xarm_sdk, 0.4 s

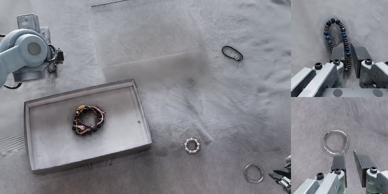R 277 -341 53, 35 25 -90, 57 -82 0, 15. L 617 243 18, 43 6 -90, 16 -99 1, 11. Camera 152 -1 862, 38 -3 -92, -2 -100 2
right.set_servo_cartesian([276.7, -340.9, 52.7, -179.9, -25.3, 34.8])
right.set_gripper_position(124)
left.set_servo_cartesian([616.7, 243.0, 17.9, 179.2, -25.6, 9.7])
left.set_gripper_position(96)

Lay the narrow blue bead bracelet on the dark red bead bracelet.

right.set_servo_cartesian([276.8, -340.7, 52.9, -179.9, -25.3, 34.8])
right.set_gripper_position(123)
left.set_servo_cartesian([616.7, 243.0, 17.9, 179.2, -25.6, 9.6])
left.set_gripper_position(0)
